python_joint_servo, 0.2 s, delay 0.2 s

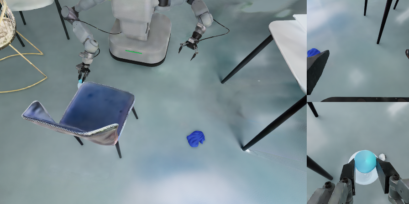R joints -40 36 -19 111 94 -15 67, 515 -306 281, 63 -23 -74, -32 -95 2, 29. L joints 133 -50 -110 -122 -52 33 51, 304 451 530, 76 -32 -57, -39 -92 0, 101. Camera 1358 371 1610, -51 -5 -86, -19 98 6
right.servo_j([-0.705, 0.633, -0.327, 1.933, 1.639, -0.257, 1.170])
right.gripper.move(0.029)
left.servo_j([2.329, -0.881, -1.919, -2.125, -0.908, 0.583, 0.896])
left.gripper.move(0.101)

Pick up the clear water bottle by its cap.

right.servo_j([-0.628, 0.827, -0.382, 1.987, 1.735, -0.370, 1.349])
right.gripper.move(0.019)
